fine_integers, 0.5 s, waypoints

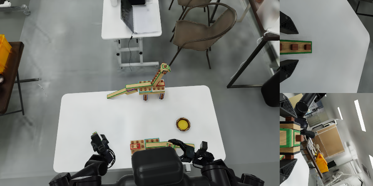R 245 -122 248, 34 94 11, 88 -27 -40, 85. L 382 331 37, 61 36 -71, 50 -87 0, 57. Camera 7 38 1464, 45 -2 -89, -7 -100 -1
24518,-12175,24777,-14504,-6250,-12077,8511,38205,33131,3663,-26381,-7032,-10891,5680

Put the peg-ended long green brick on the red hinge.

24535,-12151,24766,-14506,-6247,-12075,4420,39238,33671,2741,-26366,-7072,-10899,5325
